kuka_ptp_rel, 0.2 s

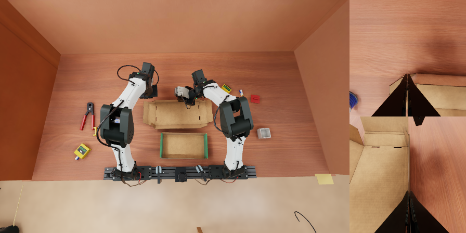R joints 18 126 86 -34 -40 -68, 403 -7 31, 0 67 -74, 100 1 2, 2. L joints -13 119 91 -53 -2 -14, 422 166 57, 16 1 -99, 5 -100 0, 0. Camera 39 25 878, 30 0 -95, -1 -100 0

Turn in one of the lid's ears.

R: GRIP(0.0)
L: PTP_REL {A1 -0.97, A2 -4.89, A3 -6.61, A4 2.12, A5 -0.23, A6 -0.92}
